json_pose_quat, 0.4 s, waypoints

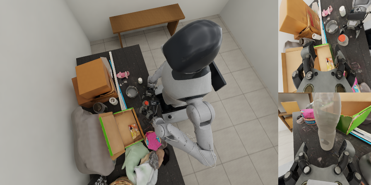R 229 17 78, 49 86 -9, 87 -50 0, 106. L 293 99 319, 28 -77 -57, -84 9 -53, 61. Camera 366 225 1170, -7 -29 -96, -97 26 0
{"right": {"position": [0.229, 0.017, 0.078], "rotation": [0.338, -0.639, -0.371, -0.583], "gripper": 0.106}, "left": {"position": [0.293, 0.099, 0.319], "rotation": [0.119, 0.506, -0.728, 0.447], "gripper": 0.061}}

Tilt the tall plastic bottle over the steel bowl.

{"right": {"position": [0.259, 0.065, 0.068], "rotation": [0.339, -0.638, -0.369, -0.585], "gripper": 0.102}, "left": {"gripper": 0.060}}
